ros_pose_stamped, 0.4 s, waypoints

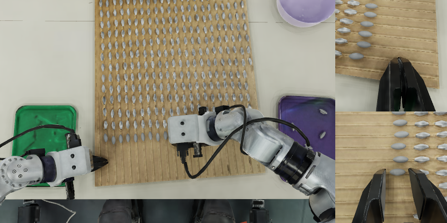R 252 -14 17, -4 65 -76, 100 10 3, 27. L 196 137 16, 16 -75 -64, -98 -19 -2, 0. Camera 146 12 721, 22 -1 -98, 2 -100 1
right_pose: {position: {x: 0.2523, y: -0.0139, z: 0.0174}, orientation: {x: -0.628, y: -0.697, z: -0.242, w: 0.247}}
right_gripper: {position: 0.0266}
left_pose: {position: {x: 0.1961, y: 0.1371, z: 0.0162}, orientation: {x: 0.697, y: -0.577, z: 0.334, w: 0.265}}
left_gripper: {position: 0.0000}

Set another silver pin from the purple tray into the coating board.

right_pose: {position: {x: 0.2471, y: -0.0493, z: 0.0363}, orientation: {x: -0.663, y: -0.656, z: -0.264, w: 0.245}}
right_gripper: {position: 0.0260}
left_pose: {position: {x: 0.1905, y: 0.1411, z: 0.0084}, orientation: {x: 0.705, y: -0.577, z: 0.317, w: 0.265}}
